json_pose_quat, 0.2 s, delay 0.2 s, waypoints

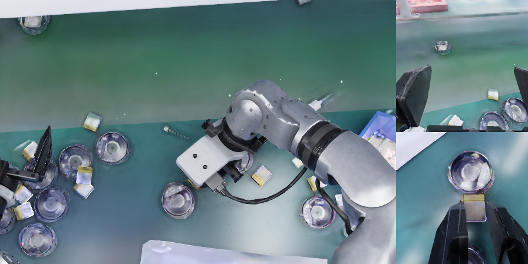R 237 -26 35, -39 47 -79, 78 63 -1, 20. L 300 215 148, 92 -25 -30, -25 -97 5, 80. Camera 101 -16 952, 22 -1 -98, -6 -100 0
{"right": {"position": [0.237, -0.026, 0.035], "rotation": [0.292, -0.409, -0.854, -0.134], "gripper": 0.020}, "left": {"position": [0.300, 0.215, 0.148], "rotation": [0.093, 0.802, -0.085, 0.584], "gripper": 0.080}}

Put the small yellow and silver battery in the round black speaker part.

{"right": {"position": [0.221, -0.009, 0.043], "rotation": [0.272, -0.523, -0.788, -0.178], "gripper": 0.013}}
